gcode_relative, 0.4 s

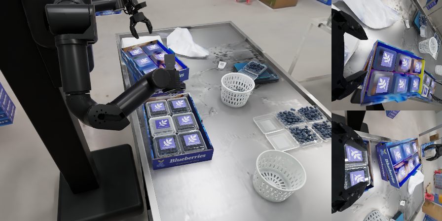R 350 -92 156, 11 66 -74, 99 -16 0, 103. L 342 463 171, 26 -46 -85, -89 -45 -2, 103. Camera 108 -979 894, 18 70 -69, 97 -25 0

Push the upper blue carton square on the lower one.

T1 G91 G1 X-8.1 Y63.9 Z-44.1 A-3.1 B0.5 C16.4 S103.0
T2 G91 G1 X-4.3 Y9.9 Z-54.8 A4.9 B3.3 C-10.5 S103.0
